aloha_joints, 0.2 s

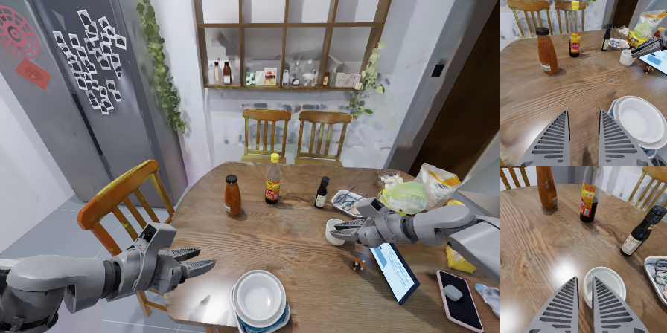R joints -64 -47 9 -117 12 -45 45, 530 -281 87, 56 41 -72, 68 -72 12, 25. L joints 103 58 -32 -150 -66 46 1, 379 156 156, 57 -48 -66, -58 -81 9, 54. Base. Camera 50 27 671, 84 0 -54, 0 -100 0
[1.791, 1.009, -0.567, -2.611, -1.148, 0.808, 0.024, 0.45, -1.110, -0.819, 0.159, -2.034, 0.202, -0.784, 0.792, 0.21, 0.000, 0.000, 0.000]

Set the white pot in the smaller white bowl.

[1.791, 1.009, -0.567, -2.611, -1.148, 0.808, 0.024, 0.46, -1.109, -0.812, 0.144, -2.010, 0.194, -0.758, 0.785, 0.22, 0.000, 0.000, 0.000]
